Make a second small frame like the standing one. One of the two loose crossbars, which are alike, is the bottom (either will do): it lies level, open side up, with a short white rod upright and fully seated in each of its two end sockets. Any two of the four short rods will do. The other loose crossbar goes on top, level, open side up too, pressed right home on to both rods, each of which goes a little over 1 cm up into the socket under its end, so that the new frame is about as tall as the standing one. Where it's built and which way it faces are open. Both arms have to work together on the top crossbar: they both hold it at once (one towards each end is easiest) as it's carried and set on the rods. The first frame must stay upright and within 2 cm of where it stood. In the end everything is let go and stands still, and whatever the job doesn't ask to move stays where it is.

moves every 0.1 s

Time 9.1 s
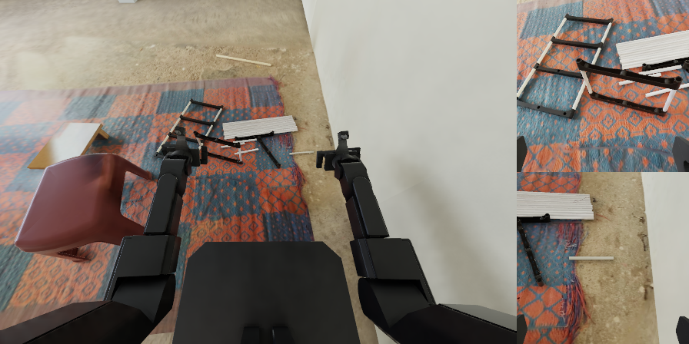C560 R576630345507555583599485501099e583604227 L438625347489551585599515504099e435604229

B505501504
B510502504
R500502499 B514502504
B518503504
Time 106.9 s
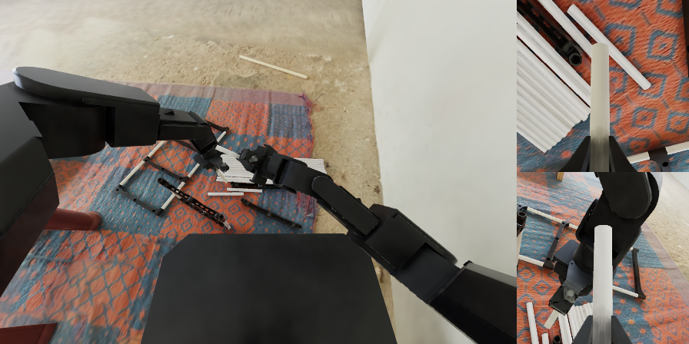C560 R484599319418532548531455584011e591593260 L457646338505600493429499429012e426538308

R477530488507466476490e508455574
R497537493507468473490e508447570
R519542501506471471490e508441564
R540543510504475468490e508436556
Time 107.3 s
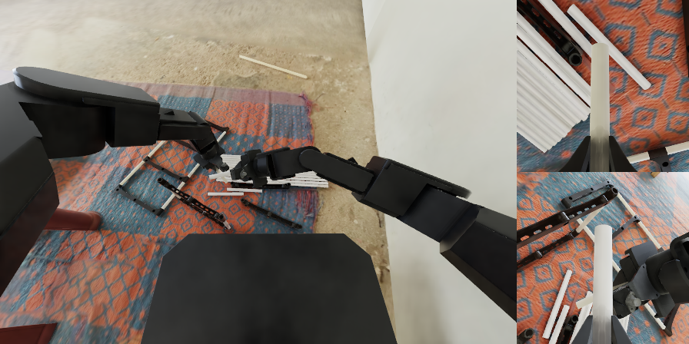C560 R482612313420559512472447580011e593573286 L457646338505600493429499429012e426538308

R559540520502480466490e507432549
R573531529501485467490e507431541
R584520536500490467490e507431532
R590510539499494469490e507435524
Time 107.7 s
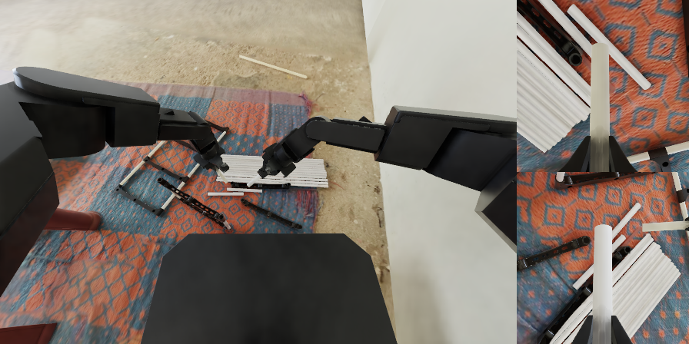C560 R509623321453588496435468569011e595547302 L457646338505600493429499429012e426538308

R588498540500498472490e505440517
R584491538500501474490e505446511
R575485531499503479490e505453507
R562483525499504483490e504462503
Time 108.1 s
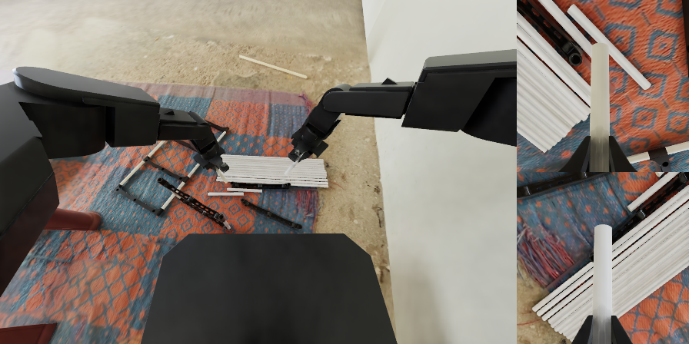C560 R539619333484599494427492568011e596528306 L457646338505600493429499429012e426538308

R548485518500504487490e504472501
R529491512500503493490e502483500
R514496505500502497490e501492500
R507499503
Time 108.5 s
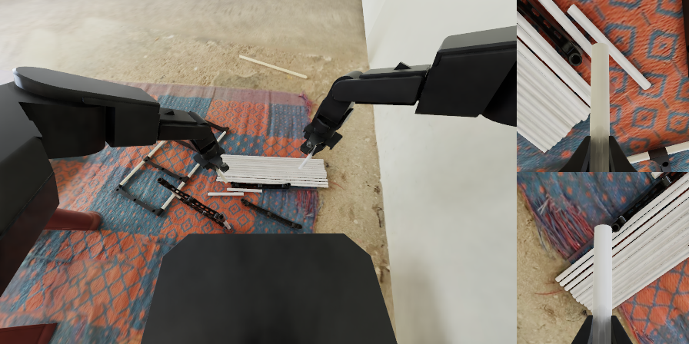C560 R548616336493600494428499569011e597521307 L457646338505600493429499429012e426538308

R504499502
R504498503
R504498503
R504498503
R504498503
R504498503
R504498503
R504498503
R503499503
